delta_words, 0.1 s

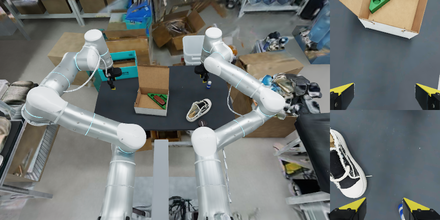R 282 1049 941, 0 100 1, -24 -1 97, 49. L -409 996 857, 0 100 0, 12 0 -99, 85. Camera 1266, -2 85 53, 100 2 0

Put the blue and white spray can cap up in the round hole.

R right 15 down 5 away 9 ccw 1 close 1 L right 0 tipaway 0 open 1
